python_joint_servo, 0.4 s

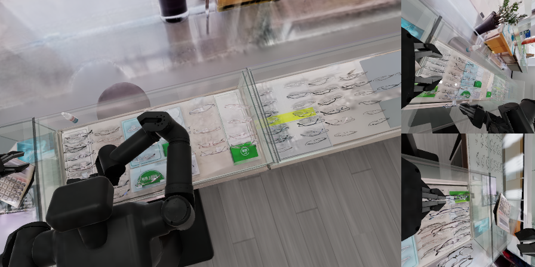R joints 102 -168 -74 -121 -95 37 -36, 200 176 42, 8 61 -79, 100 -9 3, 6. L joints 24 62 32 -109 22 23 -81, 366 402 147, 24 -67 -70, -94 -34 0, 49. Camera 42 -313 1155, 24 -5 -97, -25 -97 -1
right.servo_j([1.778, -2.934, -1.295, -2.113, -1.666, 0.643, -0.622])
right.gripper.move(0.006)
left.servo_j([0.421, 1.084, 0.557, -1.901, 0.378, 0.408, -1.413])
left.gripper.move(0.049)

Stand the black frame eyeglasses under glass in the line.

right.servo_j([1.790, -2.934, -1.299, -2.106, -1.669, 0.644, -0.632])
right.gripper.move(0.017)
left.gripper.move(0.050)
